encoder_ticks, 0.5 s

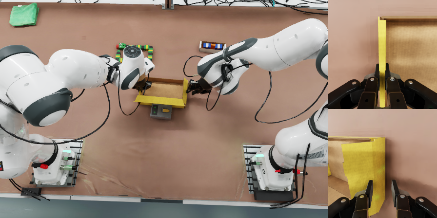R joints -8 28 55 -142 70 178 -27, 343 -142 56, -1 52 -85, -8 -85 -52, 34. L joints -74 27 25 -128 -23 151 -28, 360 133 33, 0 1 -100, -8 -100 -1, 10. Camera -142 -15 1094, 35 1 -94, 2 -100 -1
1957,2362,2669,436,2847,4079,1746,34,1212,2360,2328,587,1784,3764,1734,10

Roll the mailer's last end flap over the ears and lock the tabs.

2180,2337,2482,474,2711,4043,1963,34,1212,2360,2328,587,1784,3766,1734,0
